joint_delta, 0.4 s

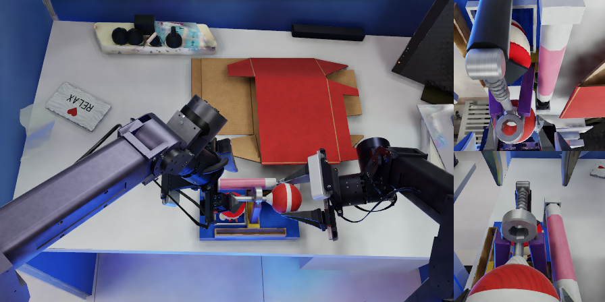R joints -2 104 54 -50 -69 -100, 272 -153 101, -3 94 -34, 100 2 -1, 60. L joints -44 108 90 -48 21 -138, 282 -49 145, 2 -55 -84, 100 1 1, 57. Camera 6 4 868, 43 -5 -90, -1 -100 5

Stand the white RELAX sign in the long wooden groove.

R496488497501504507520 L558534608354473618507
